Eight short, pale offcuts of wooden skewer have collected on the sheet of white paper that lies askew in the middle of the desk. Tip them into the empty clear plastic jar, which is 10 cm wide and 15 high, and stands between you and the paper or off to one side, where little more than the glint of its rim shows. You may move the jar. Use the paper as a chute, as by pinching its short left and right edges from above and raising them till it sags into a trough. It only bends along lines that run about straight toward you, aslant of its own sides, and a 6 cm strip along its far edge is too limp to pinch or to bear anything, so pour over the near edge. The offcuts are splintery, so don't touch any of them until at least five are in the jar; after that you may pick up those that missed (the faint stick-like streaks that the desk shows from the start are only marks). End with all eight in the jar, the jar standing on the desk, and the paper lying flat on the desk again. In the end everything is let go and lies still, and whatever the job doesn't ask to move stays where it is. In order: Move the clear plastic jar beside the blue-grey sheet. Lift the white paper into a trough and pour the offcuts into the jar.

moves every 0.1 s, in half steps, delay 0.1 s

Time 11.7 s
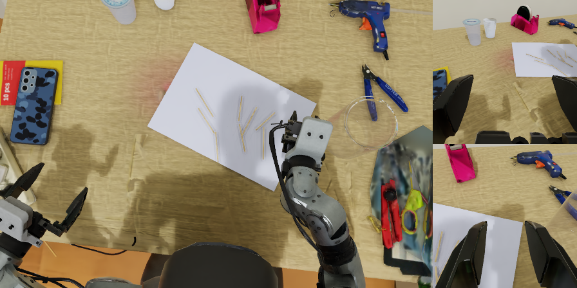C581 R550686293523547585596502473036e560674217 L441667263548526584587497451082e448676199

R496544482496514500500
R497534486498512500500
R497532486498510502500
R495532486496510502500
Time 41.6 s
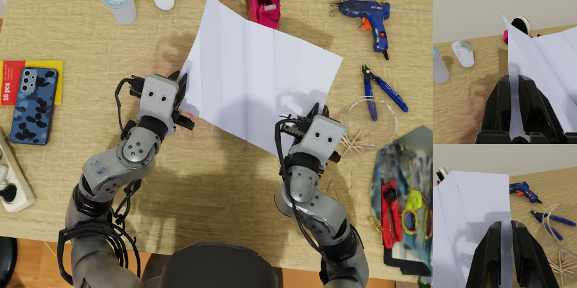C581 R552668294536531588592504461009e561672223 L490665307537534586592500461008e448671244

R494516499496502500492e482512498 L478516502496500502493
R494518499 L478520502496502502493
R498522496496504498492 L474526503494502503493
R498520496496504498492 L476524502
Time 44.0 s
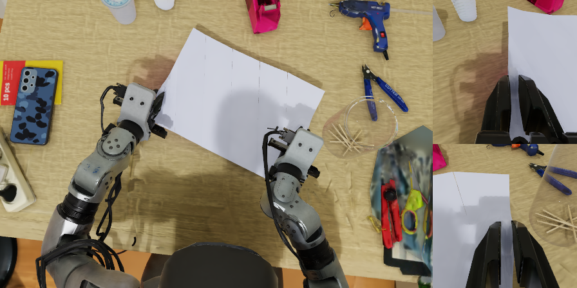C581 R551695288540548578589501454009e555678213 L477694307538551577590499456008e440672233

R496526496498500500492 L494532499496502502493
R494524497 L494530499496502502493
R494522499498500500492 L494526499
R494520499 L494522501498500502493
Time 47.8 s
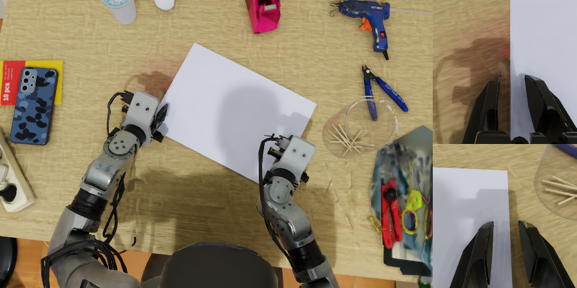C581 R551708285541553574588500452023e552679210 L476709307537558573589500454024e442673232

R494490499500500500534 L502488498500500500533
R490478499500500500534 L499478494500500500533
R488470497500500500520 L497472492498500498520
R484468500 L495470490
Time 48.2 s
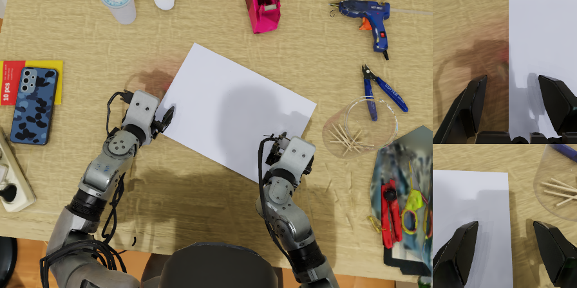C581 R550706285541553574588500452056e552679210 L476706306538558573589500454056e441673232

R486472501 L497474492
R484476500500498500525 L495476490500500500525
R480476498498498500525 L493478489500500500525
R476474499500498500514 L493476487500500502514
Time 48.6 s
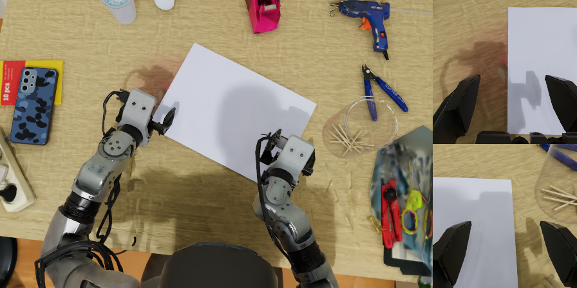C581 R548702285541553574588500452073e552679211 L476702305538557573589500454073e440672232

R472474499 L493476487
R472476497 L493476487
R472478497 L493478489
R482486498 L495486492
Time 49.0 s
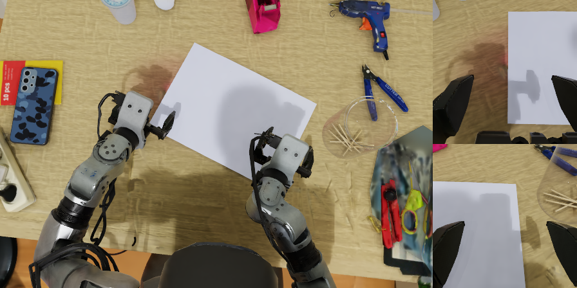C581 R545697284541553574588500452081e550679212 L474698303538557573589500454081e438670231

R490494501 L496494496
R494498501 L496500498
R494498501 L496502498
R494498501 L496502498
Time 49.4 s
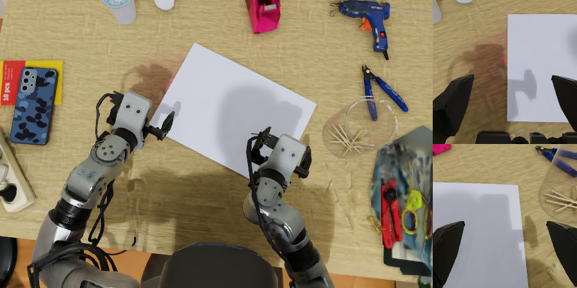C581 R544696284541553574588499452081e549679213 L474696302538557573589500454081e437670230

R494498501 L496502498
R496500502
hold
hold
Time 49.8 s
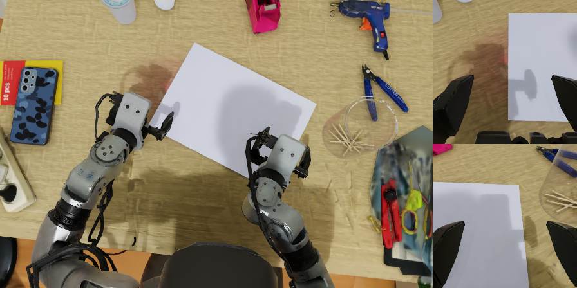C581 R543696284540553575588500453081e549679213 L474697302538558573589500454081e437670230

hold
hold
hold
hold
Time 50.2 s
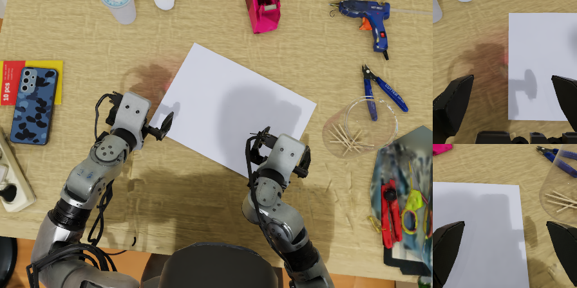C581 R543696284540553575588499453081e549679213 L474697302538558573589500454081e437670230

hold
hold
hold
hold
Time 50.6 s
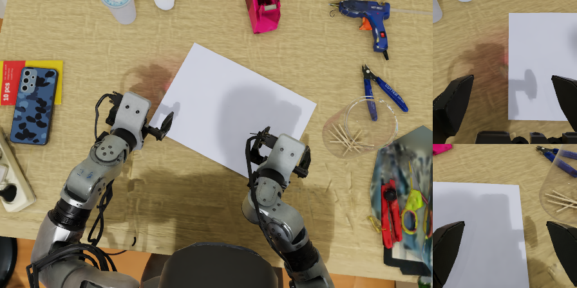C581 R543696284540553575588499453081e549679213 L474697302538558573589500454081e437670230

hold
hold
hold
hold
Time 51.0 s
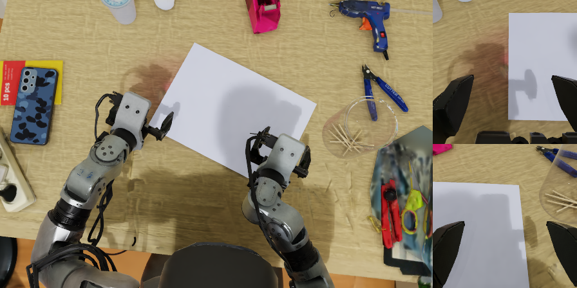C581 R543696284540553575588499453081e549679213 L474697302538558573589500454081e437670230

done
